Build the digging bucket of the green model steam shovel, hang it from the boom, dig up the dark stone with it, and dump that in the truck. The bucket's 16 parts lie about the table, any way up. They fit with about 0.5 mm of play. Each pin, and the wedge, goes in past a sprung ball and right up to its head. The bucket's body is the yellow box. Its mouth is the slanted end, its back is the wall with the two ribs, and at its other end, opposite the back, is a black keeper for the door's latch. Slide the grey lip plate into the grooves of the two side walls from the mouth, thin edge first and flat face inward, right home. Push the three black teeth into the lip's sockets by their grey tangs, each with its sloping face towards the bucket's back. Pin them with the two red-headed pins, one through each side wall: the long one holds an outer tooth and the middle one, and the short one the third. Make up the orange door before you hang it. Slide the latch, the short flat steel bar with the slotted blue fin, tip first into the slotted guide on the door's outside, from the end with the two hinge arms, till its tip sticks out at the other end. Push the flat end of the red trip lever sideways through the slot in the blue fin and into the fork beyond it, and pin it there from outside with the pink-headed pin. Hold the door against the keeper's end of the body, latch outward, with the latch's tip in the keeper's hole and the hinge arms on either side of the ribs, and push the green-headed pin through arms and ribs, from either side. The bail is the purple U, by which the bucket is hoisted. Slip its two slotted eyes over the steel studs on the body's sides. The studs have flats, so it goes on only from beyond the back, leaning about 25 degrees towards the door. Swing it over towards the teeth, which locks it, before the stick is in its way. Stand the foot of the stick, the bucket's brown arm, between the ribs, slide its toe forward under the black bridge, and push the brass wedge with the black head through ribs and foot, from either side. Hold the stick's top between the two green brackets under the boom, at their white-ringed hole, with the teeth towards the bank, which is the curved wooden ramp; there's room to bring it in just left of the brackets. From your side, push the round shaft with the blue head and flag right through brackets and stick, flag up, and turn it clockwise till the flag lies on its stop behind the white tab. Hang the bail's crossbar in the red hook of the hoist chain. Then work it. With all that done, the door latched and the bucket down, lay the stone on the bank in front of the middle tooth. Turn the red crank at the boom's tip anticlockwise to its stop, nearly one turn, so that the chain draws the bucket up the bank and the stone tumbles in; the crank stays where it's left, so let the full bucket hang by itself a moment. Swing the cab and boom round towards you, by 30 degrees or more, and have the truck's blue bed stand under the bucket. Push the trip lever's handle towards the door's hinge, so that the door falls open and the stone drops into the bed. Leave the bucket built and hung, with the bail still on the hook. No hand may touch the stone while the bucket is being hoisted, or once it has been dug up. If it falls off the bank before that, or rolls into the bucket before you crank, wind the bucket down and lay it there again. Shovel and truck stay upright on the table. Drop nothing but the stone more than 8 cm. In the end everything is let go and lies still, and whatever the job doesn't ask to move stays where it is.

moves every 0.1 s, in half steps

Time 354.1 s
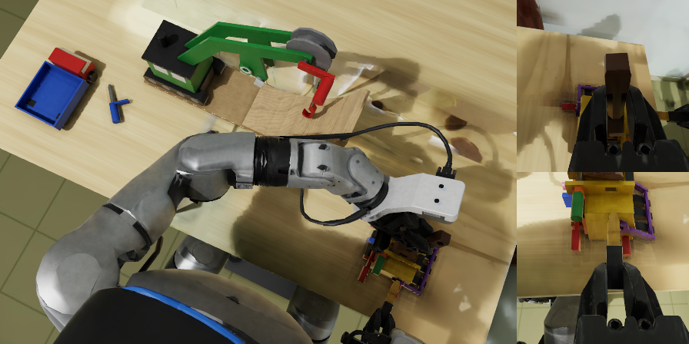C577 R547664234536562570589499454013e546602174 L562646257573545450459470414015e485619280

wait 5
L501500502
L500502506501500497490
L502502510
L504500509
L504502509
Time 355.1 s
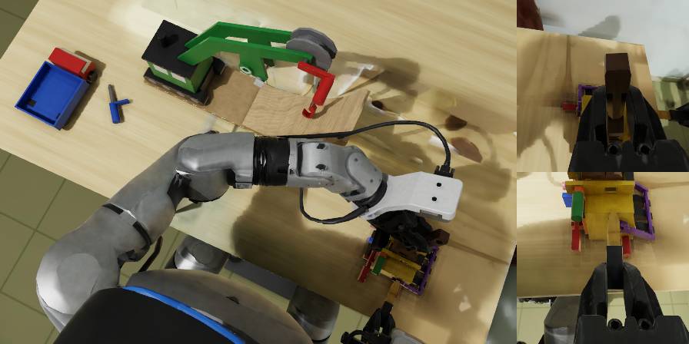C577 R547664234536562570589499454013e546602174 L562646257574544449458470414015e485619280

L502500506
L501500502509498496490
L500500500517498493490
L498500494521500489490
L498500494523500488490
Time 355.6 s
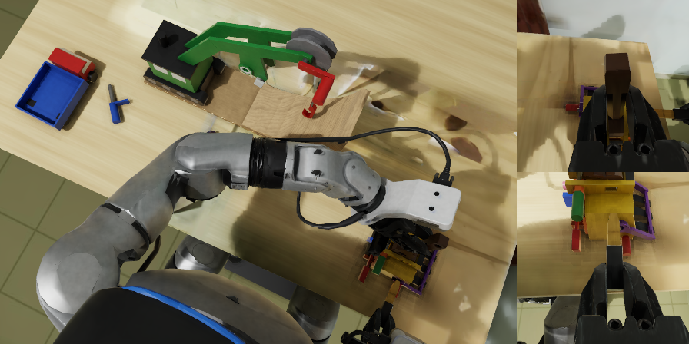C577 R547664234536562570589499454013e546602174 L562646256575545452457479412015e484619281

L498500494525498487490
L498502494525498487490
L498504496521498489490
L498506496520498490490
L496508502508498488490
